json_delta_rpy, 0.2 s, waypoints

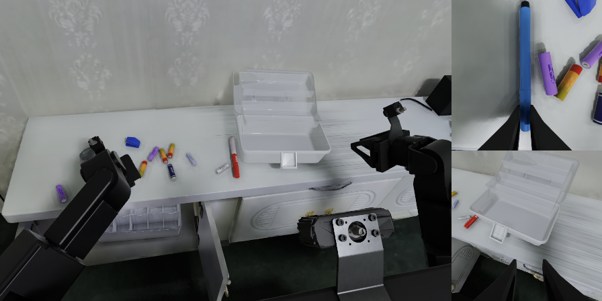R 507 -286 516, 77 28 -57, 34 -94 0, 29. L 587 265 344, 41 -17 -90, 32 -90 31, 10. Base. Camera 81 193 1022, 64 -23 -73, -21 -97 12

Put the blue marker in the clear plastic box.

{"right": {"position": {"x": 0.0, "y": 0.0, "z": -0.3}, "grip": 0.30}, "left": {"position": {"x": -8.4, "y": -6.8, "z": 14.1}, "rotation": {"roll": -0.3, "pitch": 2.1, "yaw": -1.5}, "grip": 0.00}}
